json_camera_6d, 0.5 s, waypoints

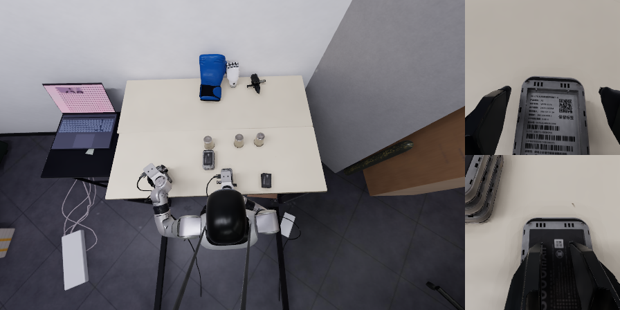R -33 109 1007, -5 -56 83, 100 -7 1, 23. L -400 84 957, -53 -36 76, 75 -62 23, 73. Camera 1006, 0 -35 -94
{"right": {"position": [-0.033, 0.109, 1.007], "rotation": [-0.054, -0.827, -0.560, 0.997, -0.074, 0.014], "gripper": 0.023}, "left": {"position": [-0.400, 0.084, 0.957], "rotation": [-0.395, -0.694, -0.602, 0.747, -0.624, 0.229], "gripper": 0.073}}

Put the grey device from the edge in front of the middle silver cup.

{"right": {"position": [-0.032, 0.103, 1.005], "rotation": [-0.044, -0.827, -0.560, 0.998, -0.059, 0.008], "gripper": 0.073}, "left": {"position": [-0.400, 0.084, 0.956], "rotation": [-0.395, -0.694, -0.602, 0.747, -0.624, 0.229], "gripper": 0.073}}
